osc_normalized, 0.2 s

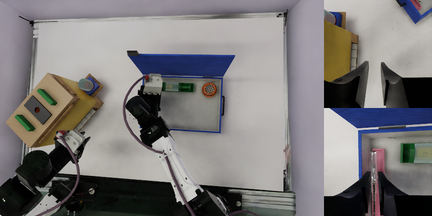R 419 -29 90, 72 16 -67, -1 -97 -25, 12. L 257 159 223, 66 -36 -66, -58 -80 -14, 21. Camera 327 -194 896, 5 13 -99, 4 -99 -13

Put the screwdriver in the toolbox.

[-0.002, -0.002, 0.004, -0.005, 0.002, 0.002, 1.00, 0.000, 0.000, 0.000, 0.000, 0.000, 0.000, 0.59]
